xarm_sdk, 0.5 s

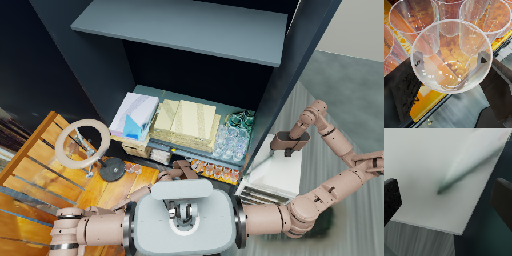R 346 -493 393, -1 2 -100, 6 100 2, 82. L 408 -89 79, 34 -62 -71, -88 -47 0, 48. Camera -127 -18 1483, 51 -3 -86, -6 -100 0
right.set_servo_cartesian([346.4, -492.9, 393.0, 179.0, -0.5, 176.4])
right.set_gripper_position(847)
left.set_servo_cartesian([408.0, -89.3, 79.5, -179.7, -45.1, -62.2])
left.set_gripper_position(497)

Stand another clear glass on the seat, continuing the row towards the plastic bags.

right.set_servo_cartesian([346.5, -493.1, 393.0, 179.0, -0.5, 176.4])
left.set_servo_cartesian([395.5, -69.7, 92.9, -179.3, -44.8, -45.8])
left.set_gripper_position(440)
